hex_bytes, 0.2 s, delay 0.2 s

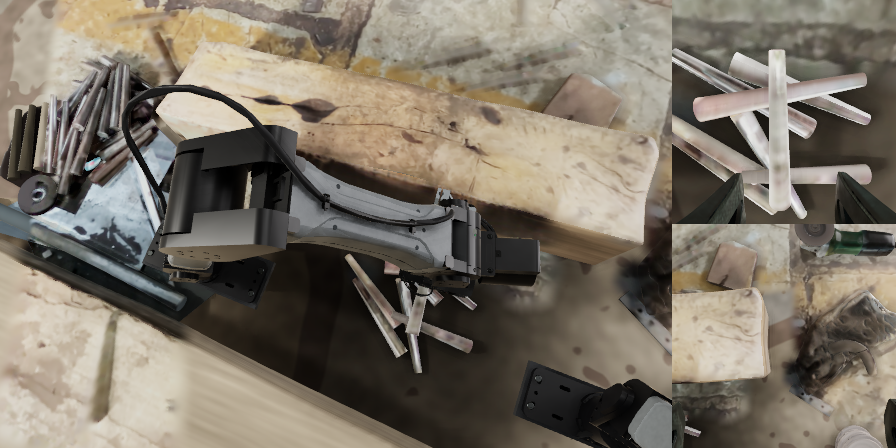R 436 393 136, 19 86 47, 93 -1 -36, 98. L 86 715 105, 4 100 6, 96 -2 -28, 46. Camera 862, -9 96 25, 100 10 0

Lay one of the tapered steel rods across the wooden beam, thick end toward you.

8008008008008008000007FD7FC8058087FE802890
